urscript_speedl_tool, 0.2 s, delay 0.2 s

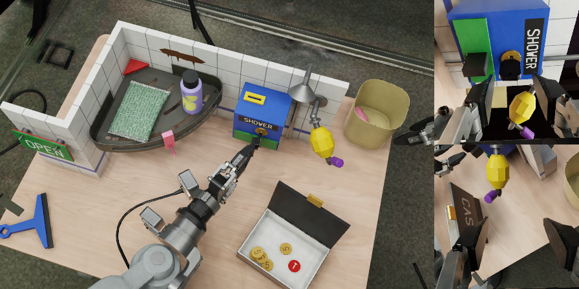R 337 729 365, -54 83 15, 70 35 62, 59. L 64 855 385, 62 0 78, 0 -100 0, 39. Camera 994, 0 90 43, 100 0 0

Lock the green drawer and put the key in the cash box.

speedl(in_tool([0.000, 0.000, 0.000, 0.00, 0.00, 0.00]), a=5) # right
rq_move(103) # right
speedl(in_tool([0.001, 0.004, -0.001, 0.00, 0.00, 0.00]), a=5) # left
rq_move(154) # left
